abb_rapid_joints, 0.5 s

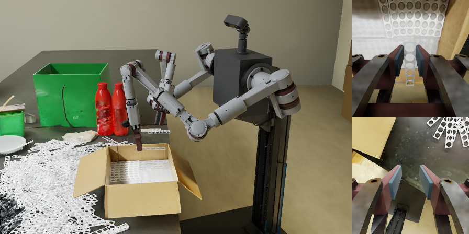R joints 155 -99 -116 -103 37 140 45, 398 -59 149, 29 18 -94, 24 -97 -11, 31. L joints -153 -91 128 -75 -47 131 -38, 573 224 168, -12 3 -99, -23 -97 0, 20. Camera 941 1678 839, -32 -88 -34, -94 34 0
T_ROB_R: MoveAbsJ [155.3,-99.3,-116.1,-103.4,36.8,140.4,44.6], vmax, fine, tool0;
T_ROB_R: g_MoveTo 31.2;
T_ROB_L: MoveAbsJ [-153.4,-91.4,128.4,-75.3,-47.2,130.5,-37.9], vmax, fine, tool0;
T_ROB_L: g_MoveTo 20.1;

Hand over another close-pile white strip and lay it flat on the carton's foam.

T_ROB_R: MoveAbsJ [149.6,-75.8,-118.5,-108.7,62.1,142.4,71.8], vmax, fine, tool0;
T_ROB_R: g_MoveTo 32.2;
T_ROB_L: g_MoveTo 18.0;
